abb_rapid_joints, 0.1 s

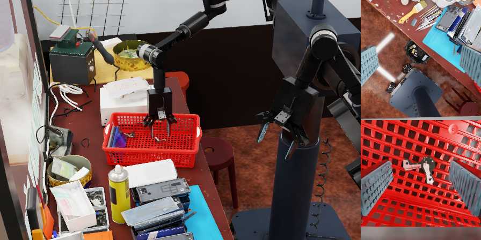R joints -14 76 -49 82 78 -58, 512 -200 37, 1 0 -100, 100 8 1, 64. L joints -54 -3 -110 78 -126 117, 294 499 443, 28 1 -96, 65 -74 18, 84. Camera 760 1720 1394, -14 -82 -55, -99 17 0
T_ROB_R: MoveAbsJ [-14.0,76.3,-49.1,81.9,78.1,-58.1], vmax, fine, tool0;
T_ROB_R: g_MoveTo 64.1;
T_ROB_L: MoveAbsJ [-54.2,-3.4,-110.5,78.0,-126.0,117.3], vmax, fine, tool0;
T_ROB_L: g_MoveTo 84.4;

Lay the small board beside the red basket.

T_ROB_R: MoveAbsJ [-15.6,76.7,-48.4,81.0,76.9,-58.0], vmax, fine, tool0;
T_ROB_R: g_MoveTo 66.3;
